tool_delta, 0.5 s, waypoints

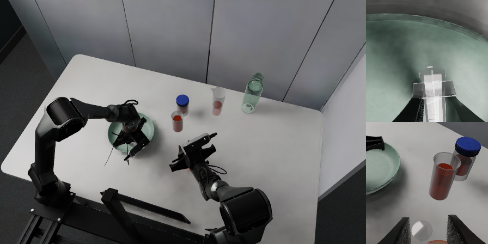R 7 964 487, -33 45 83, 90 -10 42, 30. L -217 1096 585, -14 98 11, -65 -1 -76, 16. Camera 1119, 0 85 52, 100 0 0

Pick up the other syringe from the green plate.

R535505480500500500501 L499480426531512484484
